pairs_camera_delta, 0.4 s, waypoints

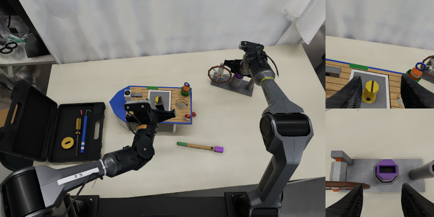R 336 -163 864, 19 -4 98, 94 31 -17, 42. L -30 -23 698, 14 -65 74, 95 -12 -28, 43. Camera 866, -1 -44 -90

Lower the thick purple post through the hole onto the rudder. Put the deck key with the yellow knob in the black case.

R: position x=+10 y=+0 z=+7 rotation rx=+0.4 ry=-0.8 rz=+0.4 grip=+1 | L: position x=+13 y=+20 z=+55 rotation rx=+4.8 ry=-13.1 rz=+9.9 grip=+1
